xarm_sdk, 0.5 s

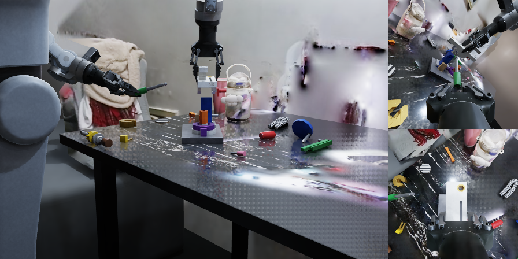R 561 -27 166, 16 21 -96, 79 -61 -1, 54. L 419 137 125, 45 -85 -29, -55 -51 66, 19. Camera -278 -1018 304, 61 76 -22, 78 -62 0
right.set_servo_cartesian([561.0, -26.9, 166.1, -179.6, -15.4, 52.1])
right.set_gripper_position(452)
left.set_servo_cartesian([418.5, 137.0, 125.4, 113.3, -43.8, 11.1])
left.set_gripper_position(161)

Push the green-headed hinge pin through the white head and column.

right.set_servo_cartesian([563.9, -26.9, 156.7, -179.6, -15.5, 51.8])
right.set_gripper_position(113)
left.set_servo_cartesian([418.9, 137.1, 125.4, 113.2, -43.9, 11.2])
left.set_gripper_position(0)
